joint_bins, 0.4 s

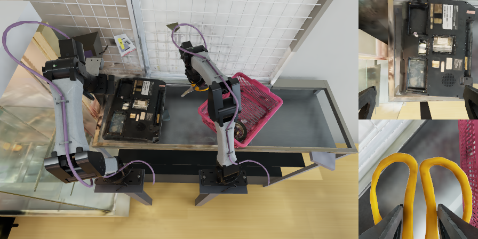R joints 20 123 110 -69 22 66, 442 -134 133, 25 -30 -92, -74 -67 2, 34. L joints 12 74 91 -80 7 11, 273 269 301, 46 -2 -89, -1 -100 1, 90. Camera -175 -19 896, 47 -1 -88, 1 -100 2

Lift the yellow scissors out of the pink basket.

128 130 86 175 124 113 0 128 128 128 128 128 128 255
